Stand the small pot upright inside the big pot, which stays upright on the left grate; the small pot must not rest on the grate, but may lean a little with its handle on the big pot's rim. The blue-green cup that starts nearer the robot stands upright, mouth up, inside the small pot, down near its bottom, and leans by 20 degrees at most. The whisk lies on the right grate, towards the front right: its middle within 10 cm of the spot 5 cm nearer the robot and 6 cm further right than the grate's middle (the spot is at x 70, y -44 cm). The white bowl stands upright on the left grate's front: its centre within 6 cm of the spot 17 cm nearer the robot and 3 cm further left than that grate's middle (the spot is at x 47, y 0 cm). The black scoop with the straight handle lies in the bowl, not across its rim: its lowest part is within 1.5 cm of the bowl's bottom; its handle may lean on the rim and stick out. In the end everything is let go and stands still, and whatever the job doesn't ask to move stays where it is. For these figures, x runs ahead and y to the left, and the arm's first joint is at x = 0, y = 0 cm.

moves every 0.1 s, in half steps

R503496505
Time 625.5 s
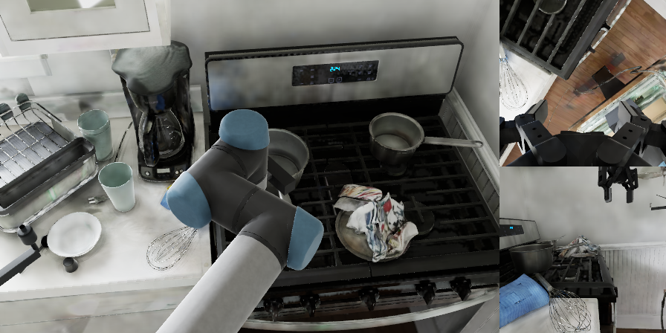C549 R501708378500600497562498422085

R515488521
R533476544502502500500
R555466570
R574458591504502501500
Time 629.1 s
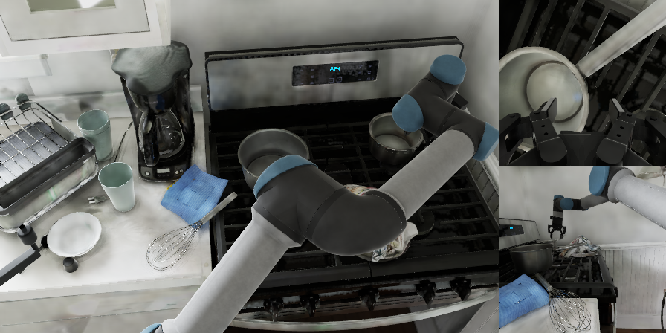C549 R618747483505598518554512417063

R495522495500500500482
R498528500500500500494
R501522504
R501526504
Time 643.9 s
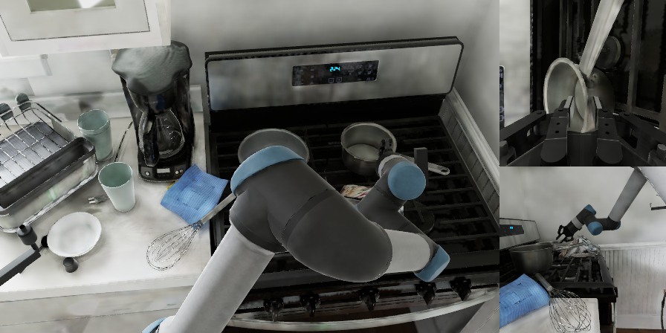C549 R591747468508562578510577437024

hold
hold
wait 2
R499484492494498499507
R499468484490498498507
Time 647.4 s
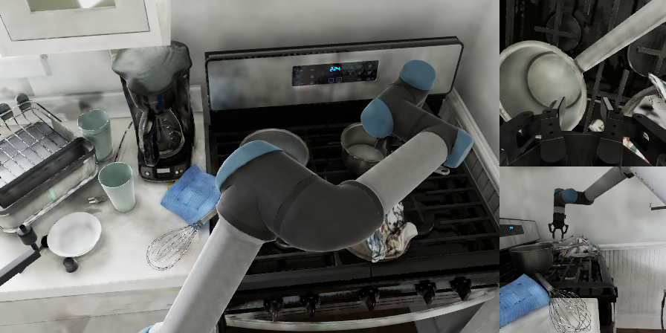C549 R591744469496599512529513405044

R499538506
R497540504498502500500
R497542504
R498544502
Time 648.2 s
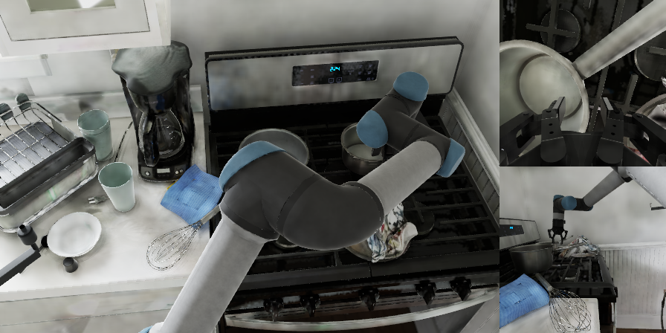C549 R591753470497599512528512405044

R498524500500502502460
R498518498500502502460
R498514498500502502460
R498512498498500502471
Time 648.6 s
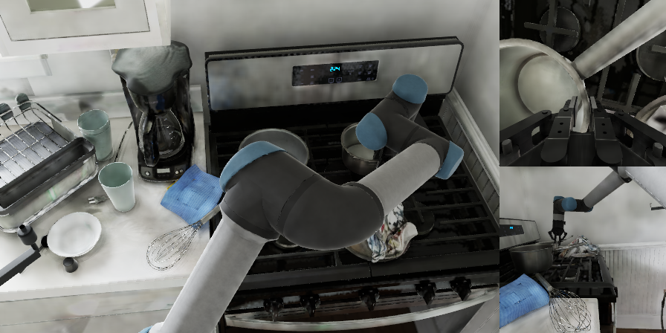C549 R591755470497599512528513405012

R500510498498500502485
R500510498498500500491
R500500500
R500500500
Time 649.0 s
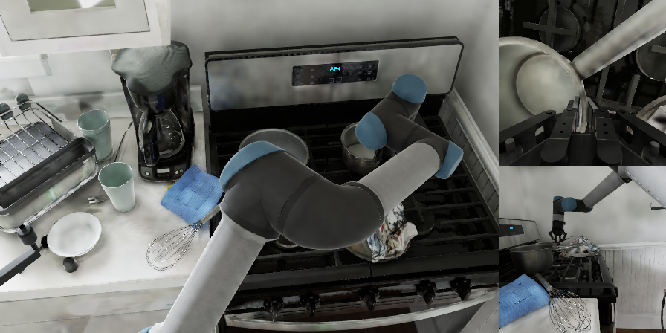C549 R591755470497599512528512405008

R500496500500500500504
hold
hold
hold
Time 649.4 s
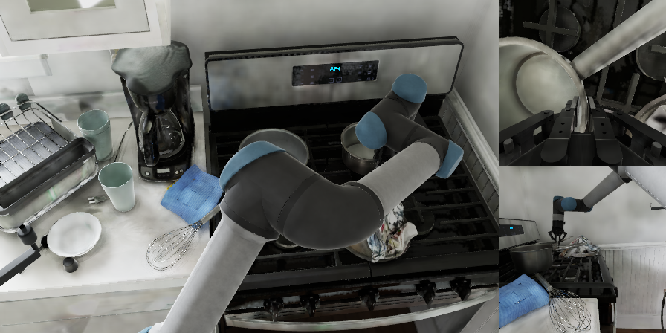C549 R591755470497599511528512405011

hold
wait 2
R498474500506500501489
R494450501512498504489
R472420497512492502489
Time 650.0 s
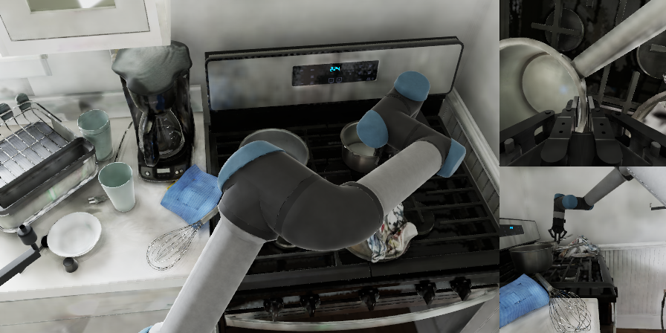C549 R590749470496599515528516405010

R454408494508486499490
R435402489503482494490
R429404488501480494491
R423408487501480494491
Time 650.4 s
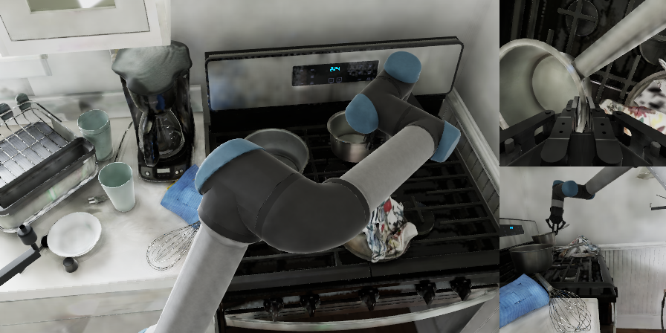C549 R579733469496598517539517409009

R425410487501480494491
R439426490501482496491
R452440494499486496491
R474468496498492498491
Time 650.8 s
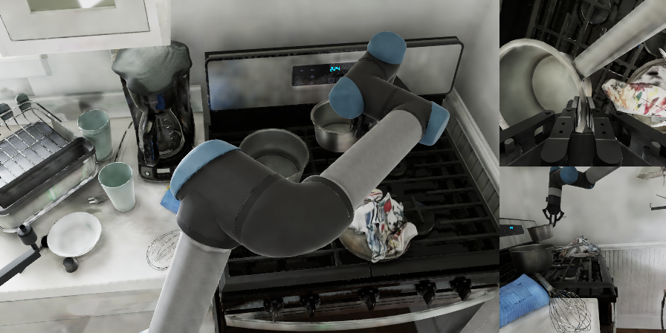C549 R570722467497599517547516413009

R488484500
R498496500
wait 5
R451494500502484498491
R345488494507448497491
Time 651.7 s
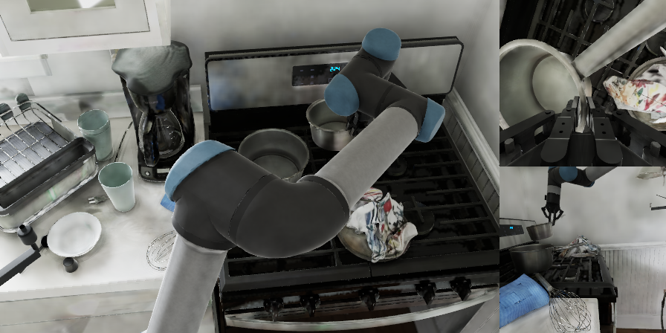C549 R563720467497599517554516417009

R247486476511416496491
R260490466511422496491
R366496476507456497491
R463500494502488500491
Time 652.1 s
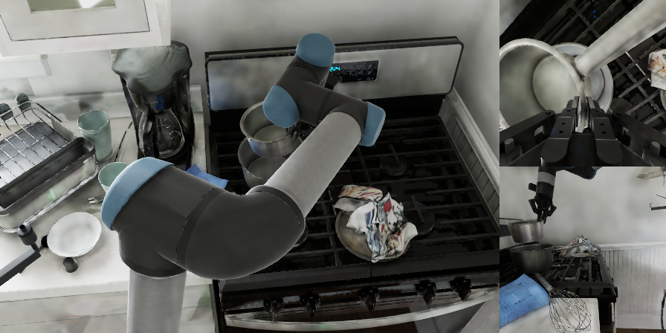C549 R529718463492598520581518445009

R502502500
hold
R502504500
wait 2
R502514498
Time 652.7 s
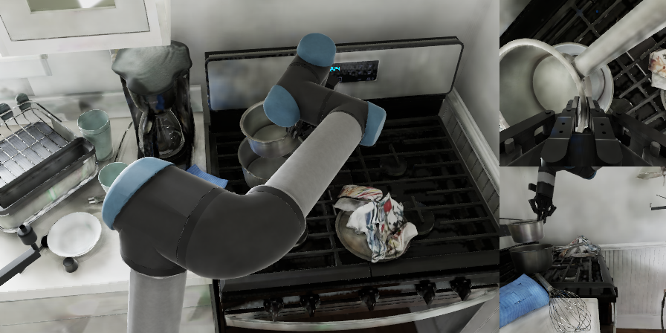C549 R529718463491598520581518445009

R505524497
R505532495
R505532495
R503534494
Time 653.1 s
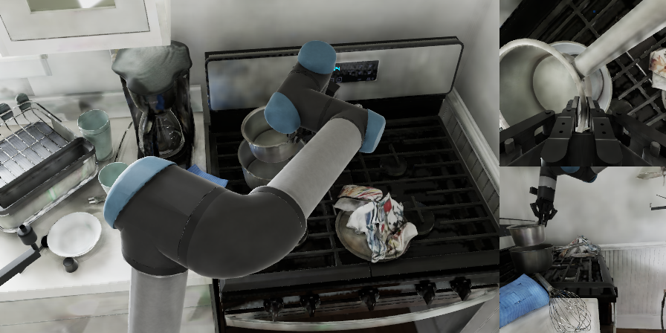C549 R530722462491598520581518445009

R503534496
R503536496
R502536498
R500536498
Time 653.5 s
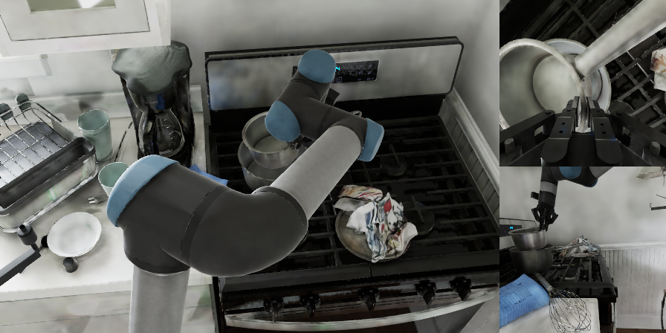C549 R530728462491598520581518445009

R500536498
R500536498
R500536498
R498536498
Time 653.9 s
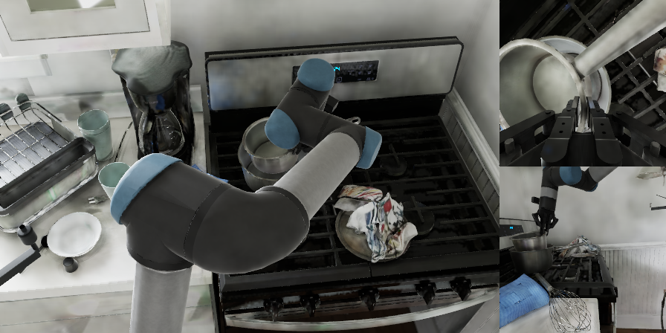C549 R530733462491598520581518445009

R498536498
R498536498
R500536500
R500536500
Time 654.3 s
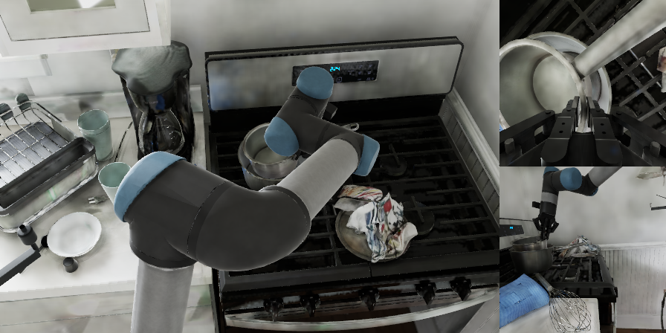C549 R530738462491598520581518445009

R500536500
R498536498
R498536498
R498534498
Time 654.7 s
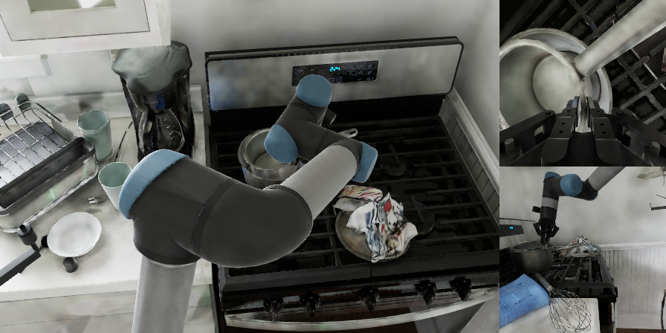C549 R530743462491598520581518445009

R498532498
R498528498
R498524498
R498516498
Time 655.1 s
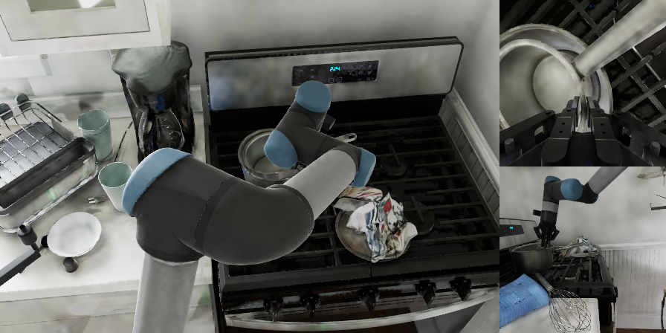C549 R530747462491598520581518445009

R498510498
R498506498498500500514
R498506498498500500507
R498504498498500500507
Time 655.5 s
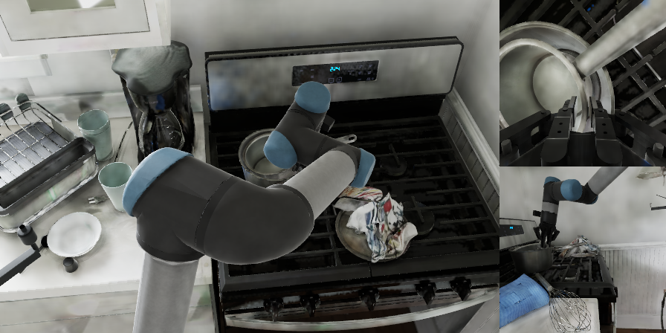C549 R530748462492598520581518445018

hold
R500504498
hold
hold
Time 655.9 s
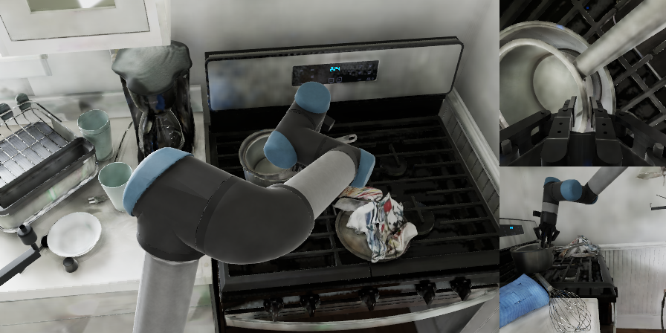C549 R530748461492598519581518445016

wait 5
R498472500
R496444497
R470414485501490496500
R442404470501482494500
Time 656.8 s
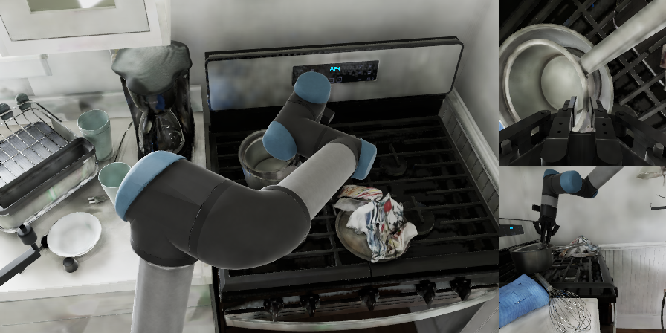C549 R528739460492598518583517447016

R414404457502474490506
R407412452502472490506
R401418449500470490510
R399418449500470490505
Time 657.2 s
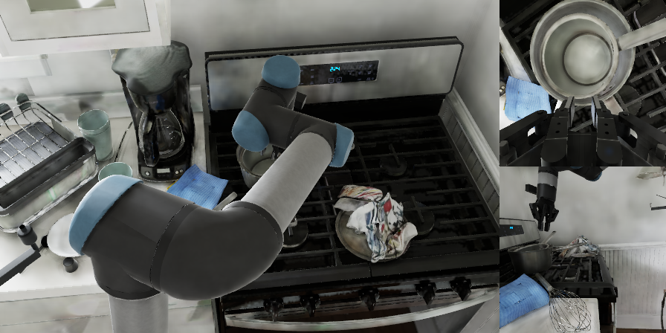C549 R512724451495598517592512462024

R399420449499470492508
R399422447499470492500
R401422447497470491507
R399420447498470489500
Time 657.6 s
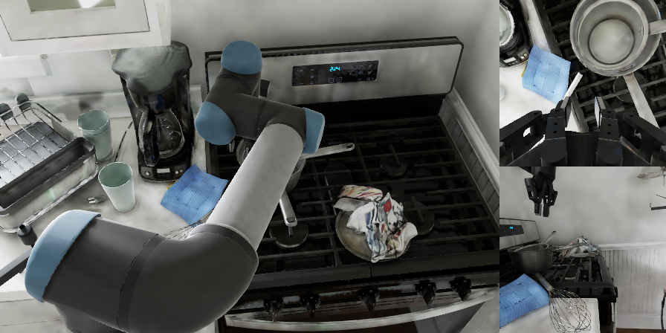C549 R494711442497599514598506479032

R401420447498470489508
R403420449499470492500
R420434458499474494506
R435444467501480496500
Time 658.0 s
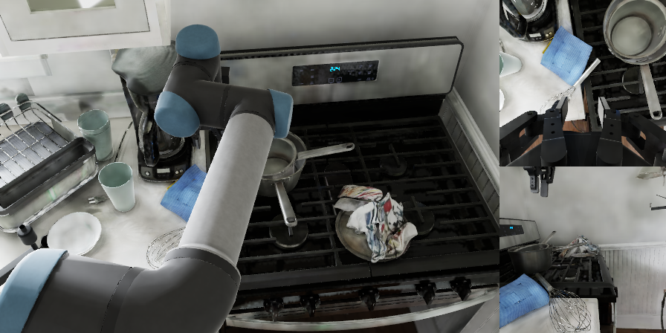C549 R478699434499599512600501496039

R465468482501490496500
R485482491
R498494498
R498494500
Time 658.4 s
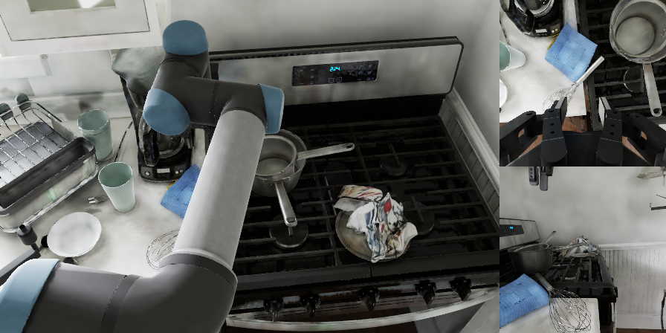C549 R475696432500599512600500498040

R498494500
R498496500
hold
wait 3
R484508510500494500500
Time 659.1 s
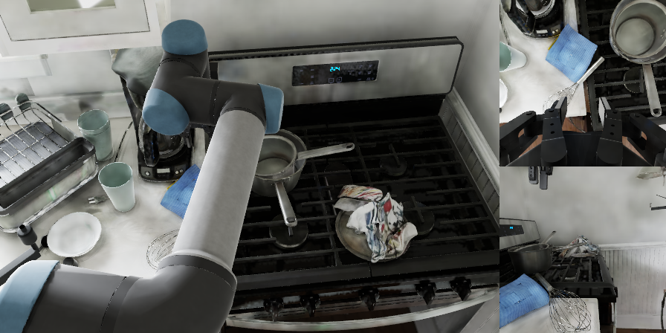C549 R475696432500599513600500499040

R441534535496482497500
R375572566493464495500
R310610584489450490500
R260640579490442486500
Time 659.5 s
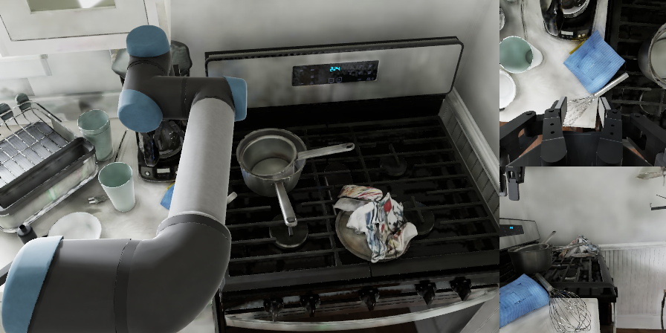C549 R457706441501600509599497517040

R332598547493462491500
R321608529493460491500
R316614510493460491500
R273642500494452487500
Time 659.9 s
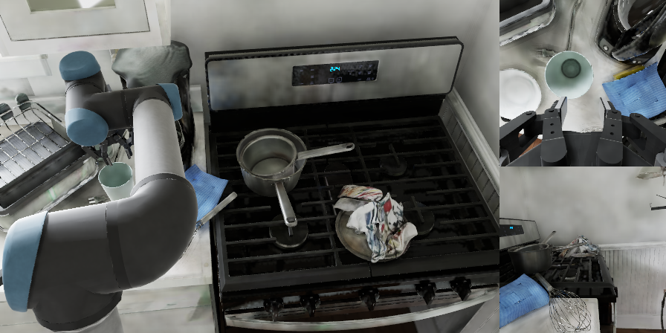C549 R416730448506600506588492547040

R350598489497468491500
R430548492499484496500
R484514499
hold
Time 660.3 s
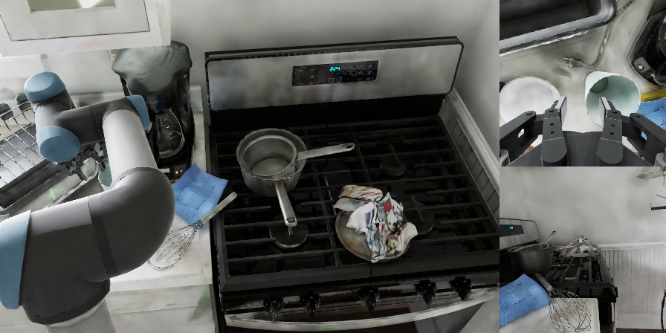C549 R402739447509599506582490556040

R500504502
R502504502
R502504502
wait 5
R504508499
R509518495
R511524494
R513526494
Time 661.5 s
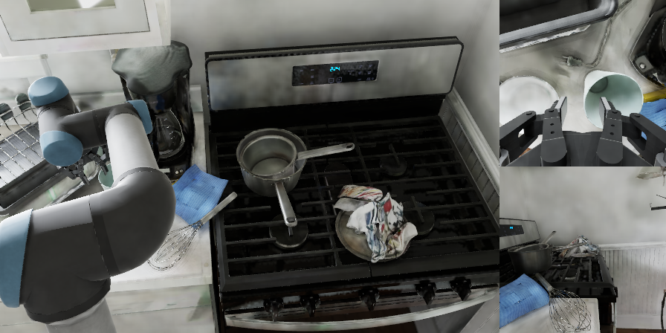C549 R403741446509599506582490556040

R511524496
R509526495
R507526497
R504530499
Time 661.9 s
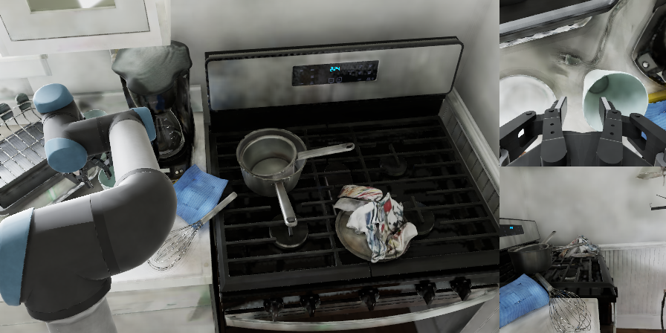C549 R405746446509599506582490556040

R504528501
R502526500
R504520499
R502518498
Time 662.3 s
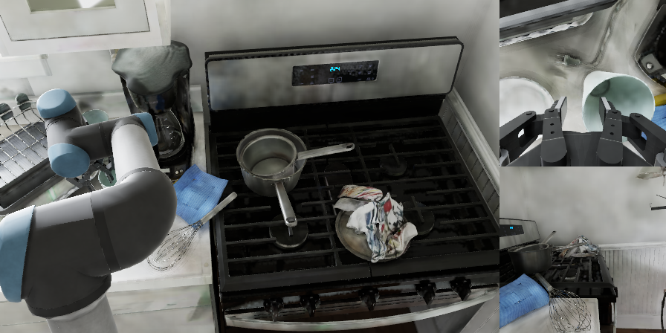C549 R405750446509599506582490556040

R502512498500500500460
R502508498500500500460
R502504498500500500460
R502502498500500500475
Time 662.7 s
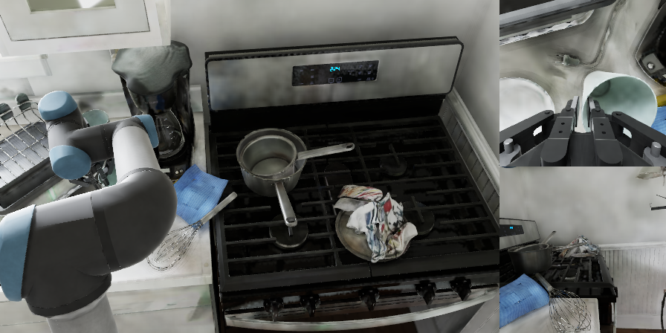C549 R405751446509599506582489556008

R500500498500500500489
hold
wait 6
R505476497
R509452497
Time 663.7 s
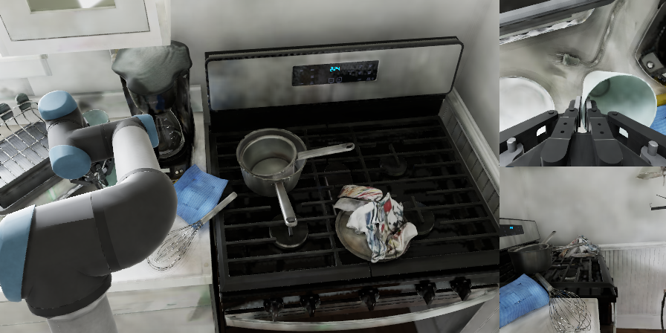C549 R406749446509599506582490556004

R536426492
R561418488
R588416482
R595420479
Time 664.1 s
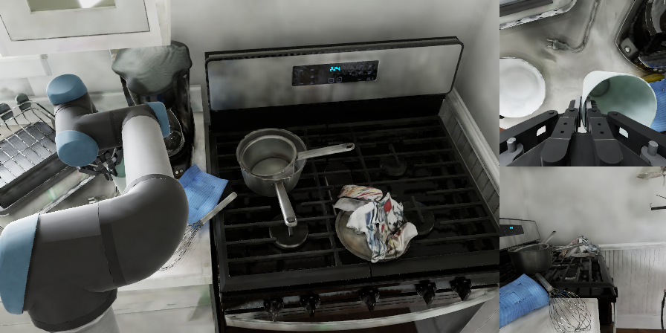C549 R415738444509599505582490556004

R599424478
R599426478
R599426480
R597426478
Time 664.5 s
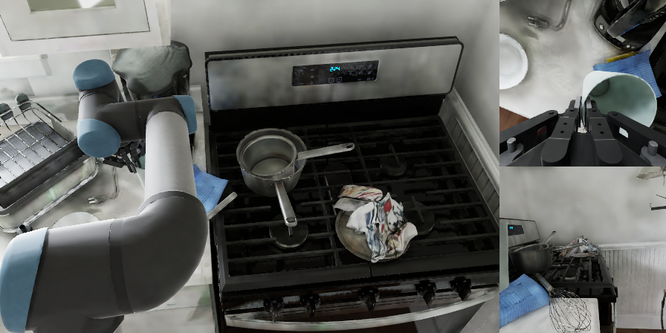C549 R435724439509599505582490556004

R597426478
R599426478
R597428480
R595428479
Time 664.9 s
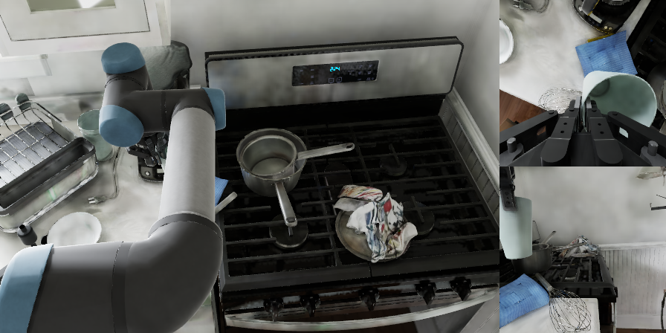C549 R452712435509599505582490556004

R576442482
R561452486
R532472493
R514482498
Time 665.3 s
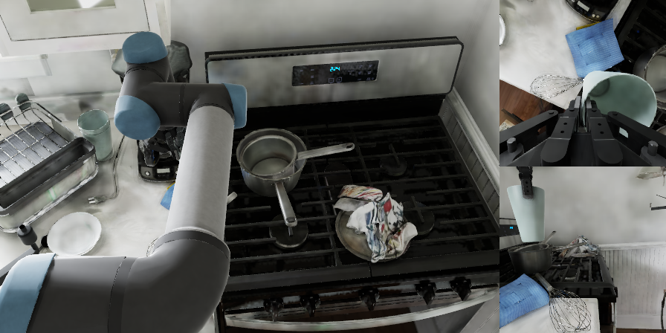C549 R462705433509599505582490556004

R500492502
R500492502
R500494502
R500496502
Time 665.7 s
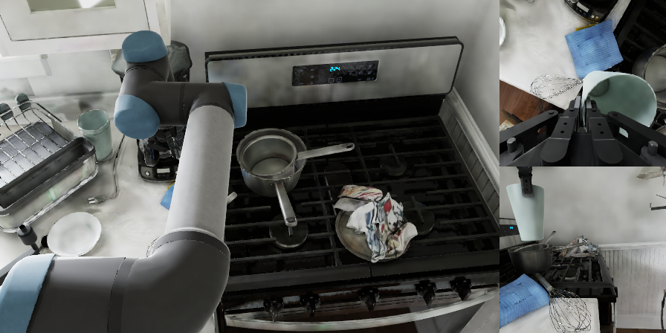C549 R462704433509599506582490556004

hold
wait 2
R547502546
R665512639
R657512630
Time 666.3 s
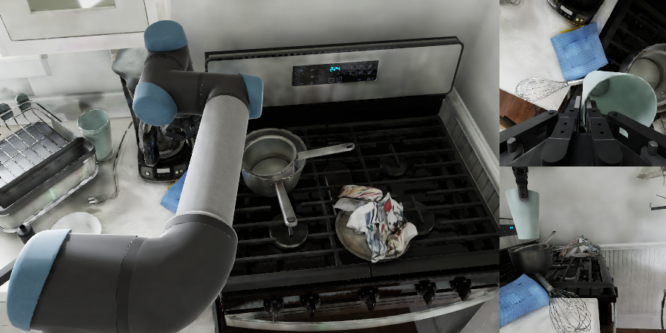C549 R476705446509599506582489556004

R732528653
R700532611
R675530594
R553516523
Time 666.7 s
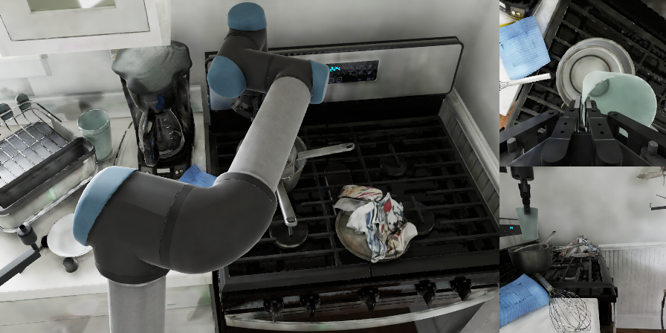C549 R507709464509599506582489556004

R500504498
R500504500
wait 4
R498510500499500496496
R496520501497500491496
R491526503496500489496
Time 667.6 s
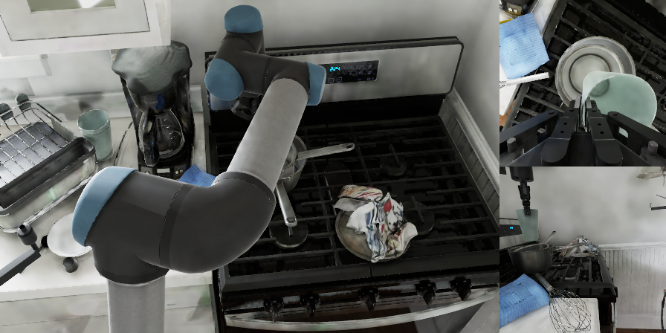C549 R507711464512599505582487556004

R491526503496500489496
R489526502497500491496
R492528501497500491496
R491528503497500491496
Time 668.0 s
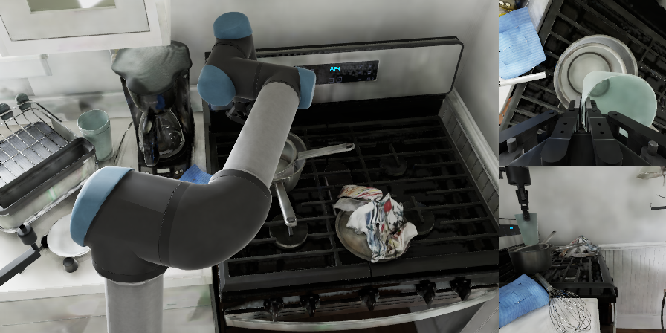C549 R506714465517599504581484556004

R491528503496500489496
R491530503496500489496
R492530501497500491496
R494532501
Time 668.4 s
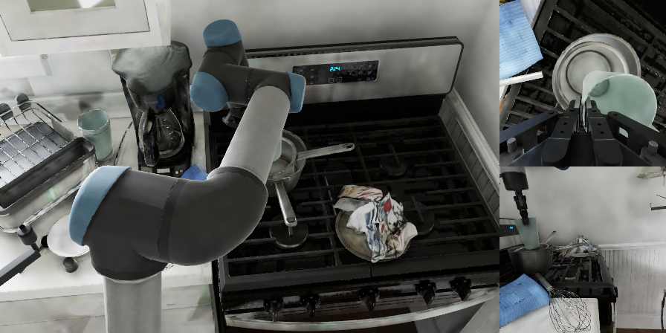C549 R504720465523597502580480556004

R494532501499500496496
R496534499
R498534500
R500534500
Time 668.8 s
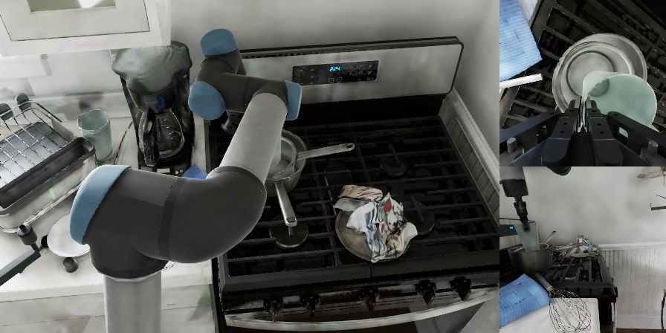C549 R504724465525597502580479556004

R500534500
R498534500
R498534500
R500534500
